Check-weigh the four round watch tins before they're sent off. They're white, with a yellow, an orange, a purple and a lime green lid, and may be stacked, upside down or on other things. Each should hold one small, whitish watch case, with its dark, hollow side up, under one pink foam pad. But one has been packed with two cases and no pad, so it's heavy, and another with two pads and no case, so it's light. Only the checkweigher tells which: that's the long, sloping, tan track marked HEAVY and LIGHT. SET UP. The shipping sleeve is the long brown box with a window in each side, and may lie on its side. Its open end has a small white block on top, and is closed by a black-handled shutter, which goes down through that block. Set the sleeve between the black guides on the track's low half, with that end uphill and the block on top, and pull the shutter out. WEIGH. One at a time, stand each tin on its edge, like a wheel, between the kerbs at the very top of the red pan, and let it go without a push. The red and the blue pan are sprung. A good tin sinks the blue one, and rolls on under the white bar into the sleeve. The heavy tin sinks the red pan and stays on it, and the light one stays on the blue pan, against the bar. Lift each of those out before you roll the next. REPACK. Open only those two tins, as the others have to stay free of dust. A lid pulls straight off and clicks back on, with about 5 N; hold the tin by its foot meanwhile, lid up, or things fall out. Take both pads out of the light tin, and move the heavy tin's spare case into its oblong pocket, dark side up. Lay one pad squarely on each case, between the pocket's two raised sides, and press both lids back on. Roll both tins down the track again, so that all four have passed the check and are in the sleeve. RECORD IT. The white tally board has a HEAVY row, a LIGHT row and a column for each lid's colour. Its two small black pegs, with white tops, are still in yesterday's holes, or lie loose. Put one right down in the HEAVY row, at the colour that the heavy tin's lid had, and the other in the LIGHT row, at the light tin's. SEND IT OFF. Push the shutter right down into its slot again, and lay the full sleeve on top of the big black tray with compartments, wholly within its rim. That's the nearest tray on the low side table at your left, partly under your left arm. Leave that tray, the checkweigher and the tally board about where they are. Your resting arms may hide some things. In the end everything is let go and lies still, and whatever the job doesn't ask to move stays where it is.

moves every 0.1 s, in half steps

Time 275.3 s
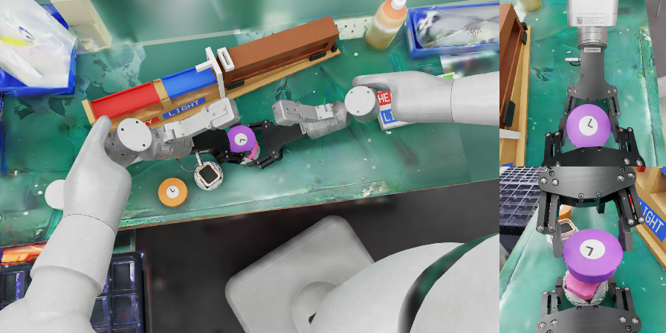C577 R492735311411540476474500597061e615664311 L488719313572564526534500406060e435641227

L442484534501482498490
L444500530500484500490e499516494
L451518528500482500490e502526494
L458530525501482498490
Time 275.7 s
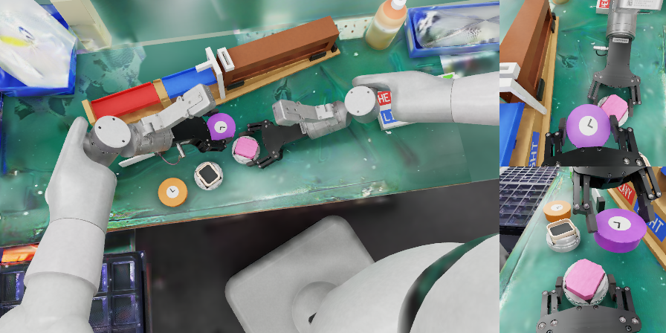C577 R492735311411540476474500597061e615664311 L477721319568564535546500411060e434643226

L462532518500486500490
L483532511501488498490
L497532505501488498490
L503530499498490499490
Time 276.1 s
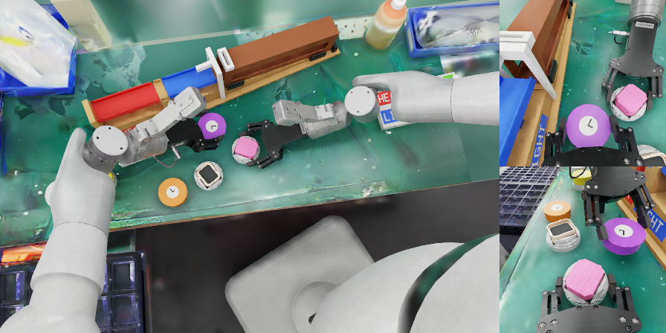C577 R492735311411540476474500597061e615664311 L474727322564564542554501416060e435647225

L501522498498492499490
L501518498501494498490
L502514497
L502512497
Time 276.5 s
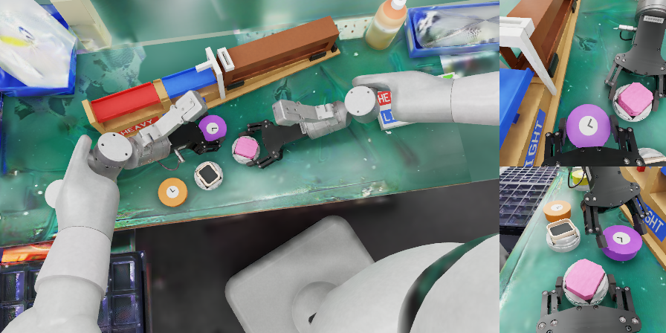C577 R492735311411540476474500597061e615664311 L474730322563564544557501418060e435648225

L501512498
L500516500
L503516499
L502512497
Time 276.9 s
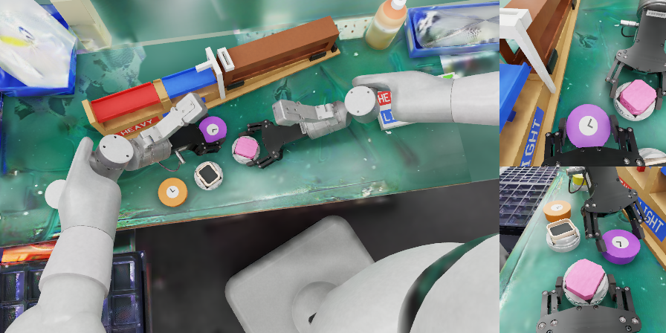C577 R492735311411540476474500597061e615664311 L474733322563564544557501418060e436650225

L501506498
hold
hold
hold
hold
